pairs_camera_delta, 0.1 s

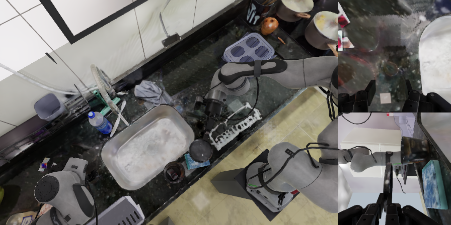R 163 115 914, -31 91 -27, 1 29 96, 10. L -352 297 887, -5 25 97, 84 -51 18, 52. Camera 1027, 0 -32 -95

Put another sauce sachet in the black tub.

R: position x=+0 y=+0 z=+0 rotation rx=-0.1 ry=+0.0 rz=+0.1 grip=-9 | L: position x=-40 y=+3 z=+8 rotation rx=+0.8 ry=+0.4 rz=+0.9 grip=+1
